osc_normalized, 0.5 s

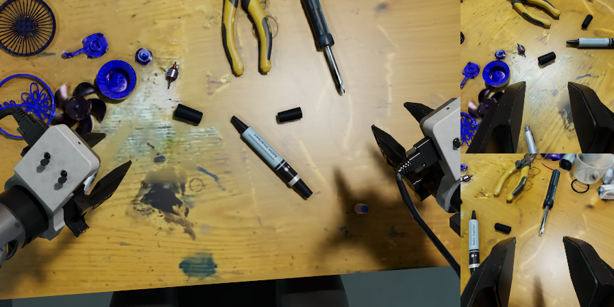R 219 -189 132, 68 42 -60, 51 -86 -2, 38. L 205 101 131, 48 -59 -65, -77 -64 1, 34. Camera 155 -5 721, 7 -2 -100, -7 -100 2

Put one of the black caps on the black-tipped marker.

[-0.059, 0.070, -0.057, -0.011, -0.009, 0.045, 0.09, 0.030, -0.160, -0.052, 0.013, 0.011, -0.119, 0.16]
